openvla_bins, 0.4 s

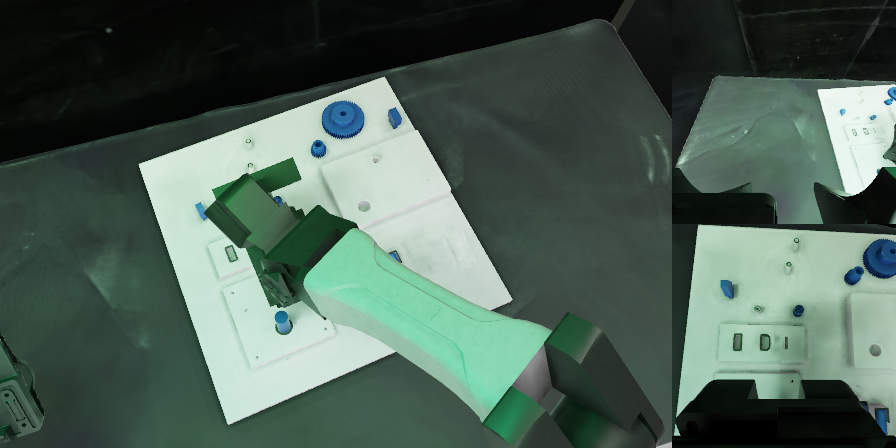R -51 77 769, -15 0 99, 91 -38 14, 9. L -304 144 534, -24 -38 90, 95 -29 13, 73. Camera 767, 0 -42 -91

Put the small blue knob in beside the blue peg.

129 130 132 128 128 127 0 128 128 128 128 128 128 252
